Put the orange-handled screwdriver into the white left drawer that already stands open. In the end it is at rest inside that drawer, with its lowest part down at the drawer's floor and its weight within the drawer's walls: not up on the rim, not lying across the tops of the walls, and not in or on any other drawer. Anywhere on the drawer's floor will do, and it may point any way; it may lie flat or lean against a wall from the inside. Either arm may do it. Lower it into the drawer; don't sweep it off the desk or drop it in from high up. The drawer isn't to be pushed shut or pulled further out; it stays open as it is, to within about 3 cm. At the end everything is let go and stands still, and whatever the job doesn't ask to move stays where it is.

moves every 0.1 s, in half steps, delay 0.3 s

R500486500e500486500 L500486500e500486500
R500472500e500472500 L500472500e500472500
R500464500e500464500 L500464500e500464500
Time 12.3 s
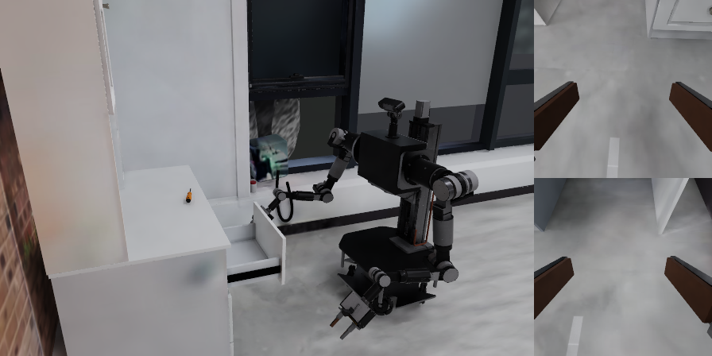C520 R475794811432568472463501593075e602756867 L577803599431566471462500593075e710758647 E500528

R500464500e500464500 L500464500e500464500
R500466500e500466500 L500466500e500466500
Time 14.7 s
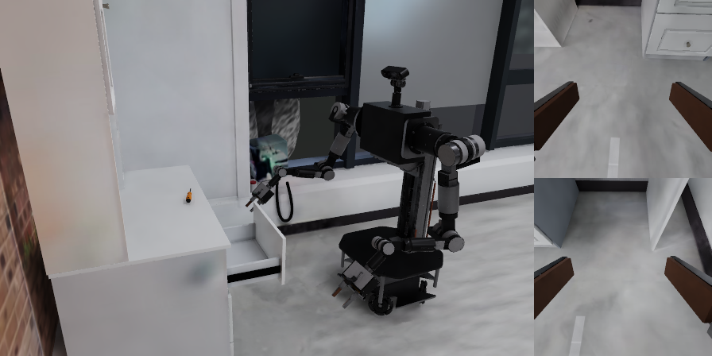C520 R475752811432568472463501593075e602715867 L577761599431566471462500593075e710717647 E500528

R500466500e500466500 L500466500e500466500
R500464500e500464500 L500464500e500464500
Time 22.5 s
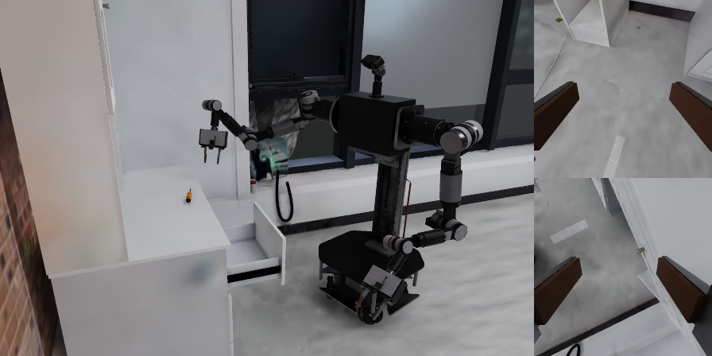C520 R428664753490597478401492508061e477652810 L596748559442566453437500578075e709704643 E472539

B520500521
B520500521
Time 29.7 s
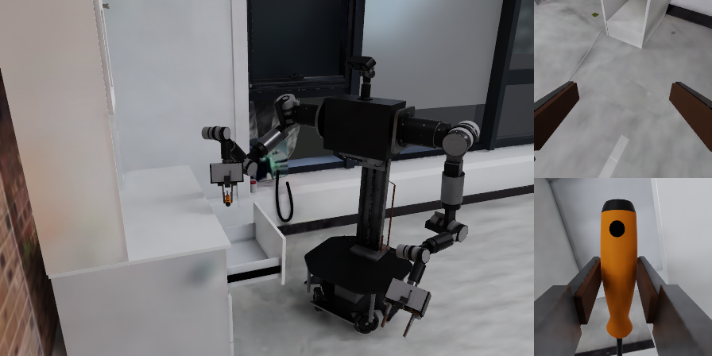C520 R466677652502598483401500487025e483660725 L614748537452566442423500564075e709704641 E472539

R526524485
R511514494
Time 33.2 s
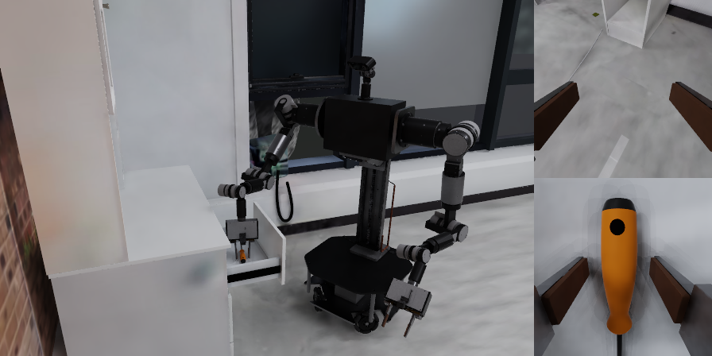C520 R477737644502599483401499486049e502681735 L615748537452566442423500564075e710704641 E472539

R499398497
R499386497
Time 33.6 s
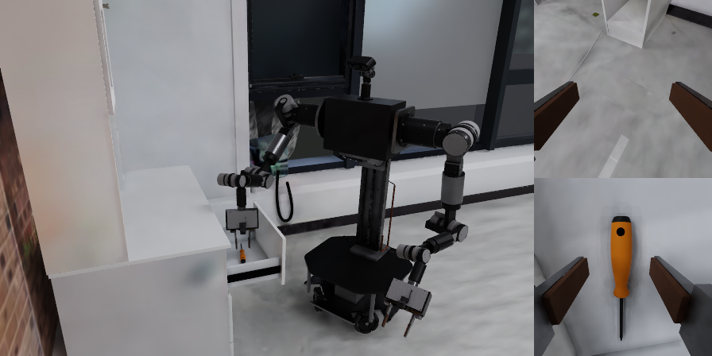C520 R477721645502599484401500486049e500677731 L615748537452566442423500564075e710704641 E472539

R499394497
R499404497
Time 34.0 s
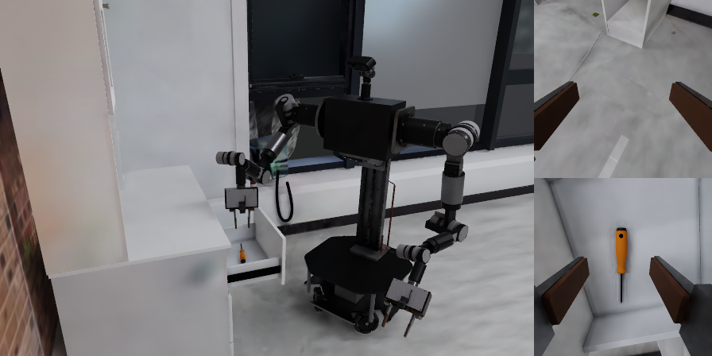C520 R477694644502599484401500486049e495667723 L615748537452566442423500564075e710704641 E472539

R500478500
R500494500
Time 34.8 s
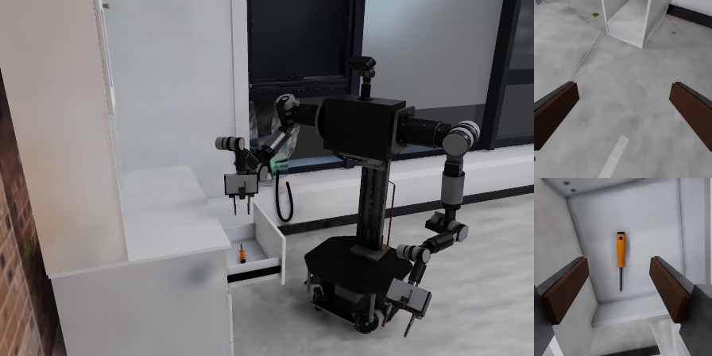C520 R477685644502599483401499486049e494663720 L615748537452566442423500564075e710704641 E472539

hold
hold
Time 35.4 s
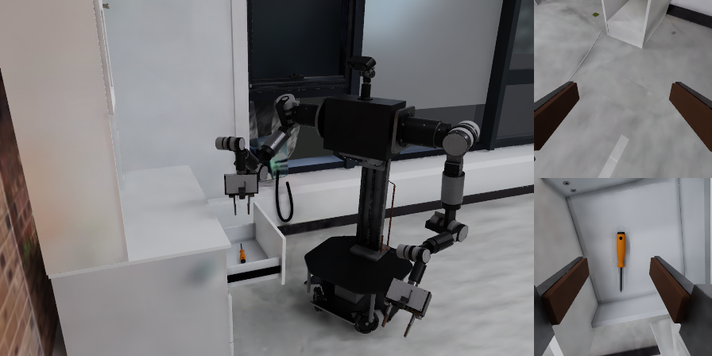C520 R477685644502599483401499486049e494663720 L615748537452566442423500564075e710704641 E472539

done
